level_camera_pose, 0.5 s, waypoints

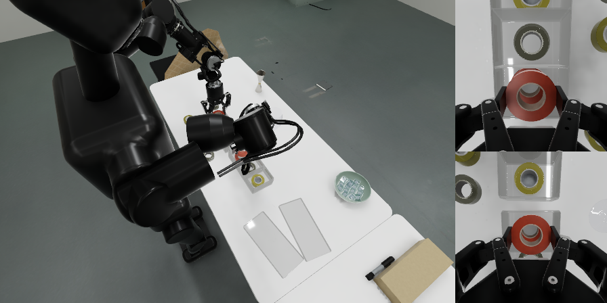R 63 775 553, -12 97 23, 88 0 47, 59. L -43 776 751, 8 98 -16, -89 0 -45, 60. Camera 846, 0 82 57, 100 0 0
R516694388488597523588500547059 L489694438508598484411500455060

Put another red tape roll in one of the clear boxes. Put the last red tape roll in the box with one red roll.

R515701388488596523588500547072 L489701438508598484411500455072
